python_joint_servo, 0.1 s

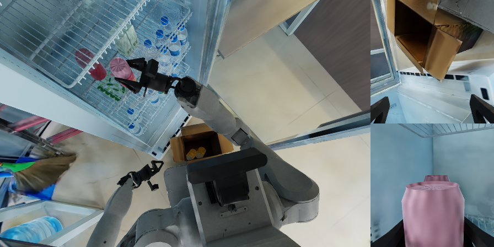R joints -33 0 35 119 -34 -38 6, 498 207 1137, 42 87 27, 90 -44 -1, 55. L joints -53 54 1 -121 -80 -36 4, 208 235 530, 23 -70 -67, -22 64 -74, 89. Camera 169 86 1746, 19 -5 -98, -25 -97 0
right.servo_j([-0.583, 0.000, 0.611, 2.073, -0.597, -0.655, 0.106])
right.gripper.move(0.055)
left.servo_j([-0.928, 0.946, 0.021, -2.108, -1.391, -0.636, 0.069])
left.gripper.move(0.089)

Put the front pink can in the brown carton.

right.servo_j([-0.609, 0.040, 0.595, 2.061, -0.594, -0.639, 0.102])
right.gripper.move(0.039)
